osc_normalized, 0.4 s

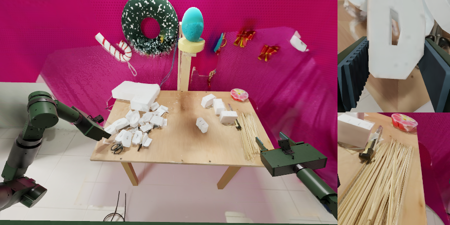R 480 -402 114, 95 -1 -32, 9 -96 28, 86. L 524 291 82, 28 -24 -93, -64 -77 0, 38. Base. Head 0 46. Camera 142 2 608, 70 1 -72, 1 -100 0

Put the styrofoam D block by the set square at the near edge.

[0.000, 0.000, 0.000, 0.000, 0.000, 0.000, -1.00, -0.070, -0.487, 0.079, -0.006, -0.011, 0.308, 0.16, 0.000, 0.000, 0.002, 0.000, 0.000]
